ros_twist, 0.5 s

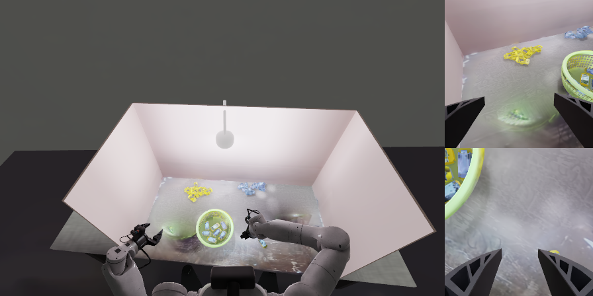R 372 -119 111, 21 10 -97, 42 -91 0, 41. L 366 411 229, 76 -31 -56, -39 -92 -3, 90. Camera -52 13 1322, 68 2 -73, 1 -100 -2

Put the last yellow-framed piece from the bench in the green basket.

right_twist: {linear: {x: -0.035, y: -0.105, z: -0.049}, angular: {x: -0.01, y: 0.03, z: 0.11}}
right_gripper: {position: 0.041}
left_twist: {linear: {x: 0.000, y: 0.000, z: 0.000}, angular: {x: 0.00, y: 0.00, z: 0.00}}
left_gripper: {position: 0.090}
